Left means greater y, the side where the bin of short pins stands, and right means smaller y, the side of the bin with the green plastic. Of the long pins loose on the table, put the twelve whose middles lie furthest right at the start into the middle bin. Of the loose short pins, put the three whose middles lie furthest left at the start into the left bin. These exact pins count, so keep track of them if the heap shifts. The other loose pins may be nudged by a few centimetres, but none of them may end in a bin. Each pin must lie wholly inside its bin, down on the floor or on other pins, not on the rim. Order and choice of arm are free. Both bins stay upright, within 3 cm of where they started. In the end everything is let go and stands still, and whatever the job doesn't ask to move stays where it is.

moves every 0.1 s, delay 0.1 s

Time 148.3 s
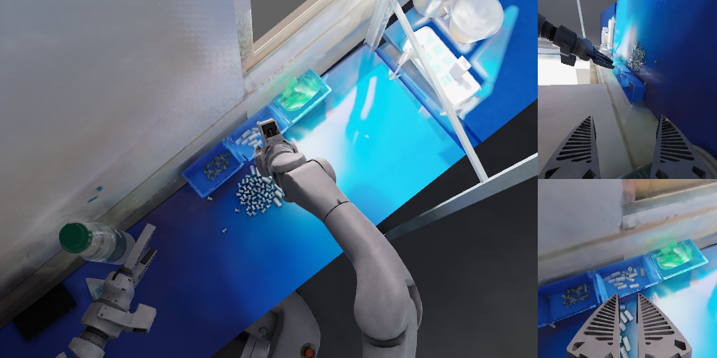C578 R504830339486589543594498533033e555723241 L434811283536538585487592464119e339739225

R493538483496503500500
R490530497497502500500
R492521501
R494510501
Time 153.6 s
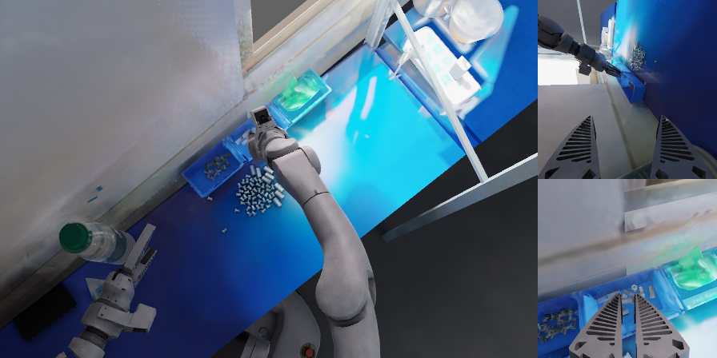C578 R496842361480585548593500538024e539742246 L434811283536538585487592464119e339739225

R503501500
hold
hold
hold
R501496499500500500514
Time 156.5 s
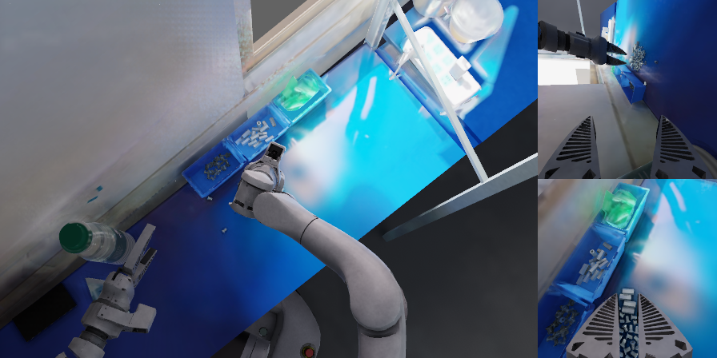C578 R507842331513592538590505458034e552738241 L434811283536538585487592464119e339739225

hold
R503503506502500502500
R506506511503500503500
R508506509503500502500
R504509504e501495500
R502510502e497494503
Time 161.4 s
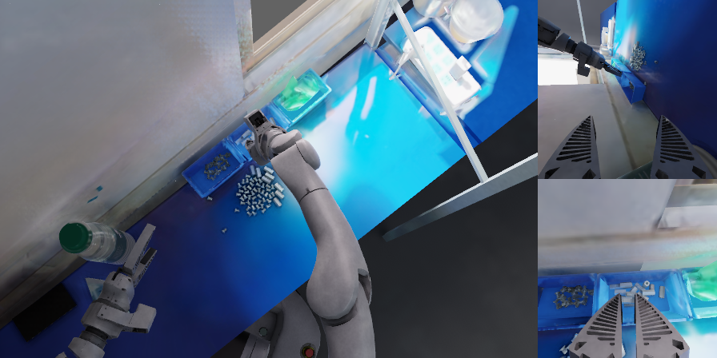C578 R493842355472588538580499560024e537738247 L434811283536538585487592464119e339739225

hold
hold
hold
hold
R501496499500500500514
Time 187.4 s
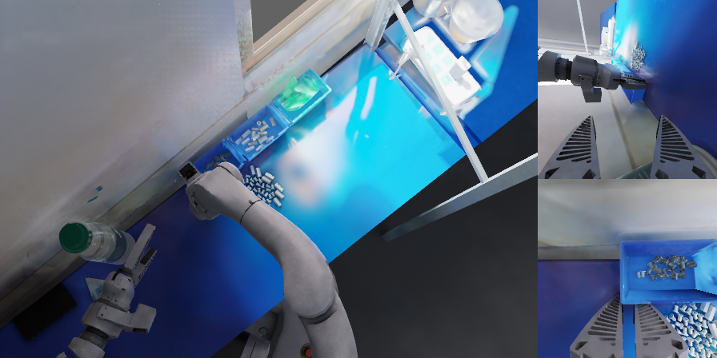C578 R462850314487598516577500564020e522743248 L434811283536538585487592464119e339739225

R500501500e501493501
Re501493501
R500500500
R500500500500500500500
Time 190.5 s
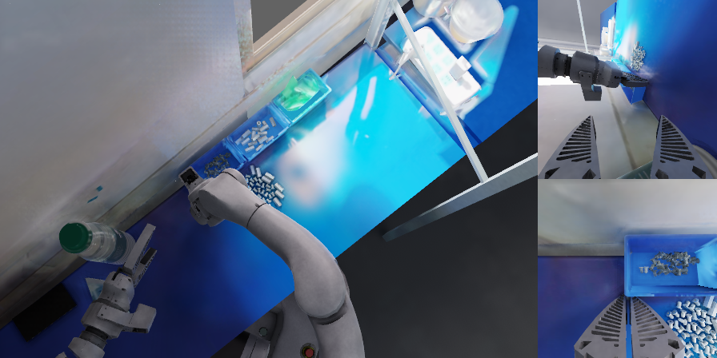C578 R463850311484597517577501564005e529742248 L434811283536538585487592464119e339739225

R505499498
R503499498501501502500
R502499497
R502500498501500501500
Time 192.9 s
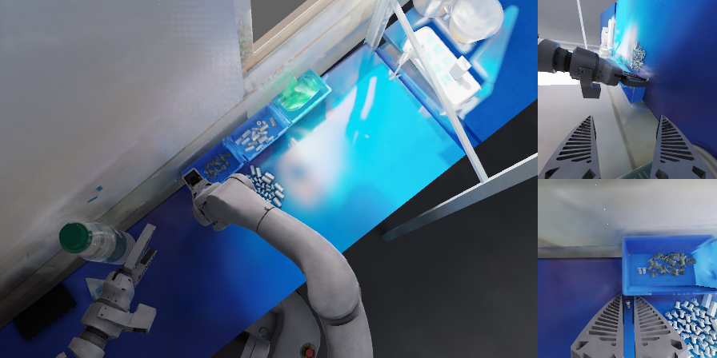C578 R462850312482596520578501563018e533743247 L434811283536538585487592464119e339739225

R501501498
hold
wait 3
R500500500500500500488
R500500500500500500488
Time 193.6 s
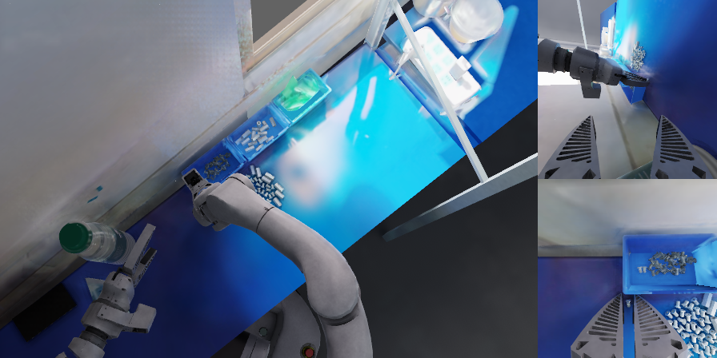C578 R463850312483596520577501563013e532743247 L434811283536538585487592464119e339739225

hold
hold
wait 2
R504488496
R508476492
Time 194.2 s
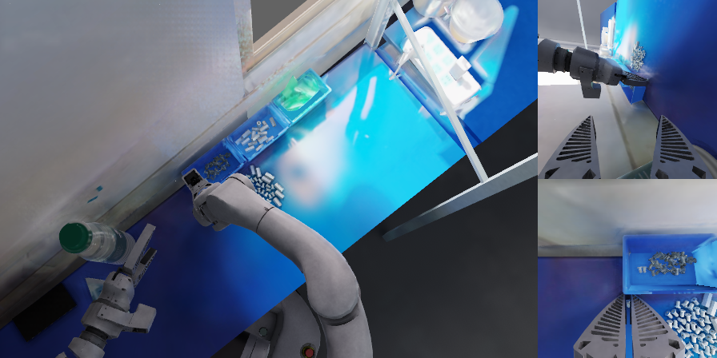C578 R463850311483596520577501563008e534742247 L434811283536538585487592464119e339739225

R512455492502501501500
R515440493504501502500
R514435507505502502500
R511435519505502503500
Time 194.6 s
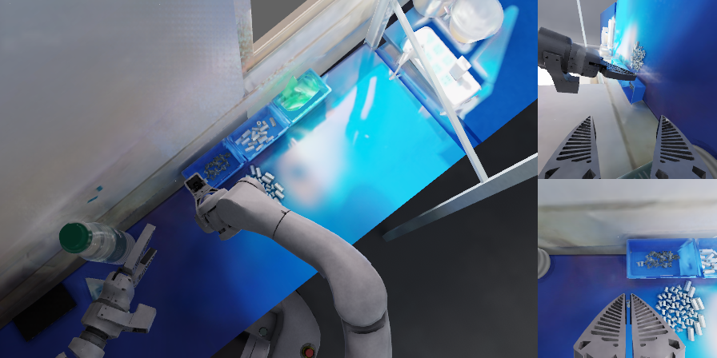C578 R467829308480595523578501563008e542733246 L434811283536538585487592464119e339739225

R502462537505502502500
R494489551505502502500
R490524543504501502500
R488550525503501503500
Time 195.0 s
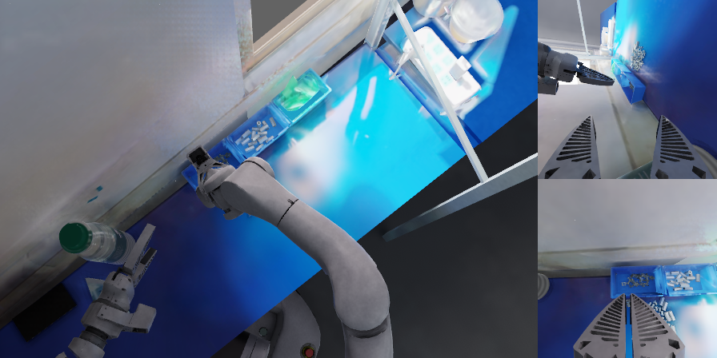C578 R467820324479593530579499561007e540729247 L434811283536538585487592464119e339739225

R488554512502501503500
R490546505
R493532503
R494521502e494519498
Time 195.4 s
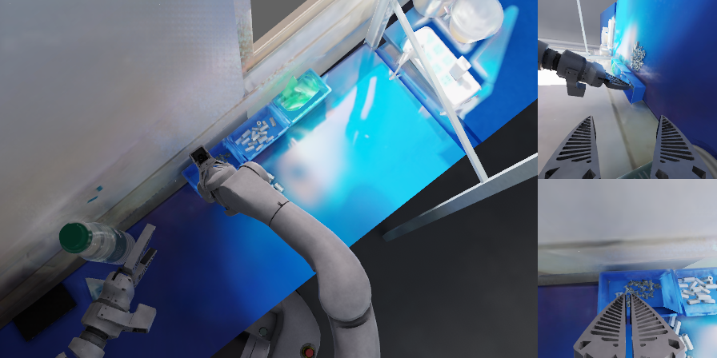C578 R464839330477592532579499561007e536741247 L434811283536538585487592464119e339739225

R496509502e497513498
R498505498
hold
hold
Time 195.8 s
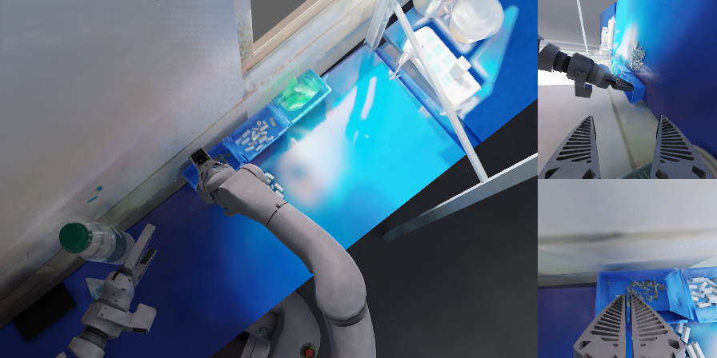C578 R463843330476592532580499561007e534745246 L434811283536538585487592464119e339739225

hold
R500496500500500500515
R501493499500500500515
R505480494501500500510
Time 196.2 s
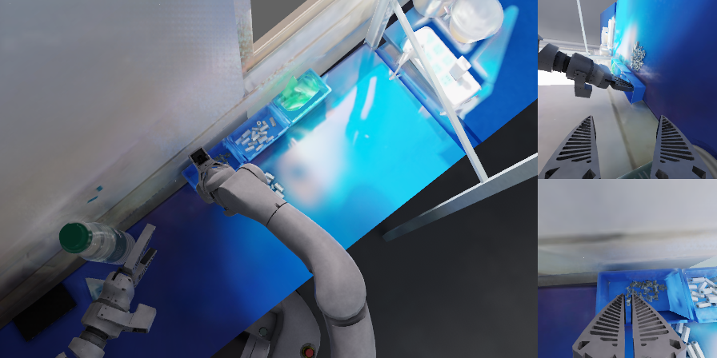C578 R463843330476592532579499561019e536744246 L434811283536538585487592464119e339739225

R508467490
R517457483
R524451477
R531456471
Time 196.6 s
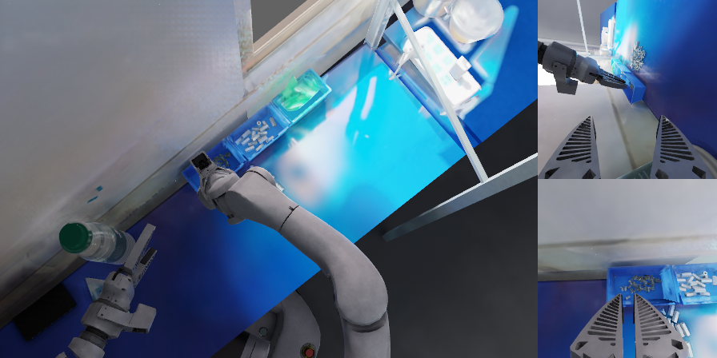C578 R467827322476592532579500561020e545738244 L434811283536538585487592464119e339739225

R534462466
R530475470
R524485478
R512492489
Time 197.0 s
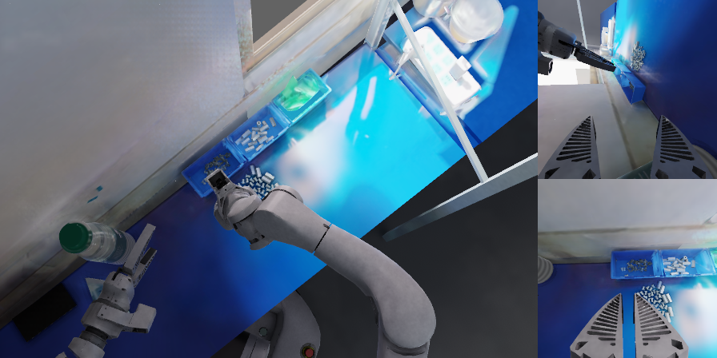C578 R478818309477592532579499561020e559732238 L434811283536538585487592464119e339739225

R504495498
R500497501
R499497501
R499497501
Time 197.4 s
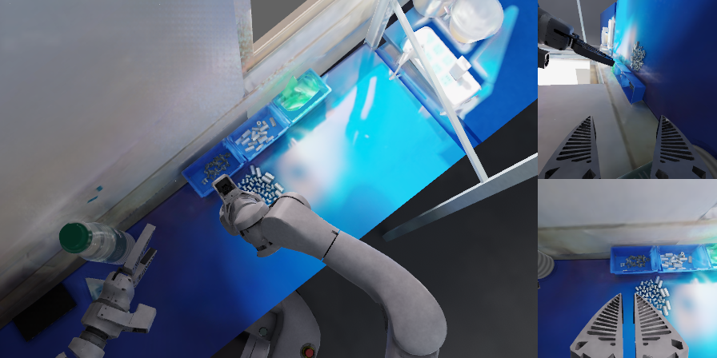C578 R480817308477592532579499561020e561731236 L434811283536538585487592464119e339739225

R499497501
R499498500
hold
hold
hold
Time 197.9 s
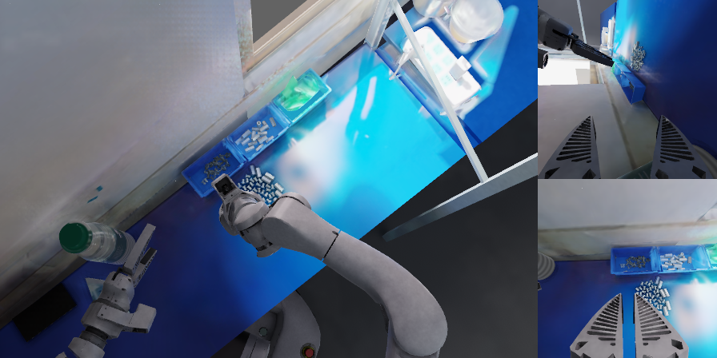C578 R480817308476592533579499561020e562731236 L434811283536538585487592464119e339739225

hold
hold
hold
hold
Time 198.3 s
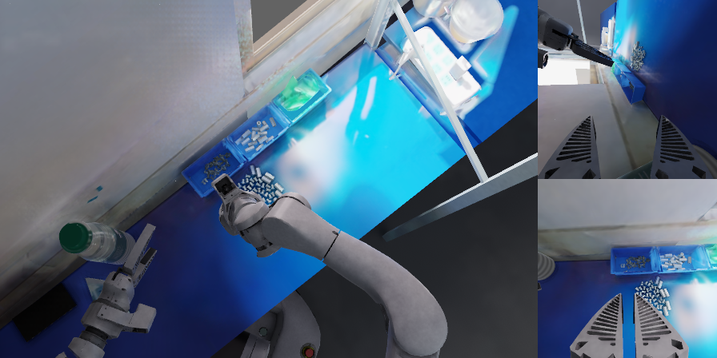C578 R479817308476591533579499561020e562731236 L434811283536538585487592464119e339739225

hold
hold
hold
hold
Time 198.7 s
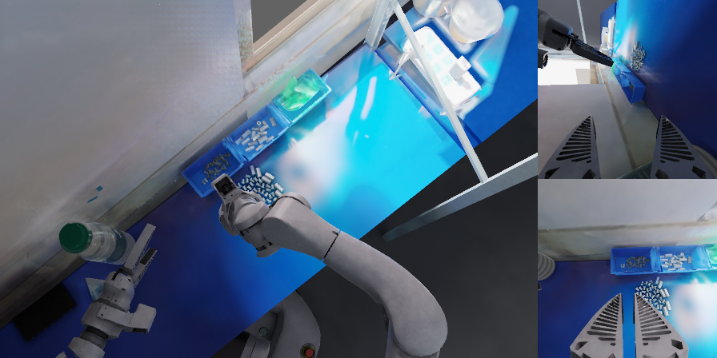C578 R479817308476591533579499561020e562731236 L434811283536538585487592464119e339739225

hold
hold
hold
hold
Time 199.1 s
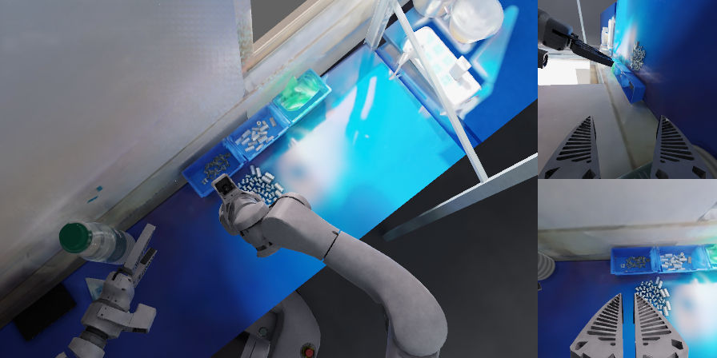C578 R479817308476591533579499561020e562731236 L434811283536538585487592464119e339739225

done
